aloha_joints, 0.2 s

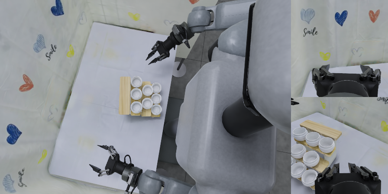R joints 36 -52 -102 133 31 -10 -34, 251 -292 198, 60 45 -66, 64 -77 6, 27. L joints 99 -73 -33 -129 -10 18 1, 408 209 214, 94 -15 -30, -16 -99 -2, 89. Camera 198 60 1029, 4 -19 -98, -98 -19 0
[1.720, -1.280, -0.576, -2.246, -0.178, 0.316, 0.022, 1.00, 0.624, -0.909, -1.783, 2.323, 0.543, -0.176, -0.593, 0.30]

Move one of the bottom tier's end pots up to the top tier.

[1.720, -1.280, -0.576, -2.246, -0.178, 0.316, 0.022, 1.00, 0.598, -0.829, -1.778, 2.297, 0.477, -0.132, -0.665, 0.30]
